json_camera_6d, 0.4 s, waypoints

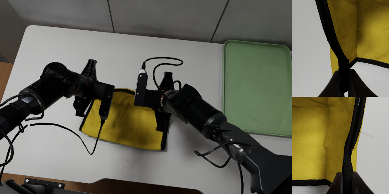R 34 12 752, -22 0 98, 15 -99 3, 9. L -158 -20 769, 12 7 99, -22 97 -4, 9. Camera 867, 0 -35 -94
{"right": {"position": [0.034, 0.012, 0.752], "rotation": [-0.965, -0.151, -0.214, 0.147, -0.989, 0.031], "gripper": 0.009}, "left": {"position": [-0.158, -0.020, 0.769], "rotation": [0.968, 0.215, -0.128, -0.223, 0.974, -0.045], "gripper": 0.009}}

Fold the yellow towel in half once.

{"right": {"position": [0.020, 0.081, 0.757], "rotation": [-0.968, -0.172, -0.183, 0.164, -0.985, 0.058], "gripper": 0.000}, "left": {"position": [-0.172, 0.044, 0.768], "rotation": [0.973, 0.210, -0.096, -0.216, 0.975, -0.056], "gripper": 0.000}}
